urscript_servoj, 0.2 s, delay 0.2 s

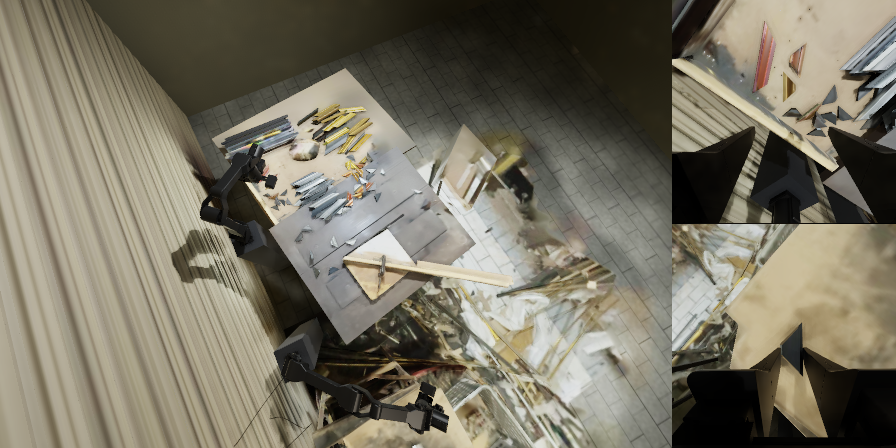R joints -42 156 132 -42 4 5, 445 -718 0, 26 -33 -91, -74 -67 3, 23. L joints 47 89 64 -65 0 -1, 178 500 129, 1 2 -100, 75 -66 -1, 86. Camera 296 -107 1340, 10 22 -97, 91 -42 0
servoj([-0.7293, 2.7161, 2.3089, -0.7367, 0.0650, 0.0899]) # right
rq_move(187) # right
servoj([0.8282, 1.5454, 1.1197, -1.1272, -0.0085, -0.0248]) # left
rq_move(0) # left

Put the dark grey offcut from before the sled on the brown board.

servoj([-0.7331, 2.7235, 2.2977, -0.7183, 0.0555, 0.0893]) # right
rq_move(201) # right
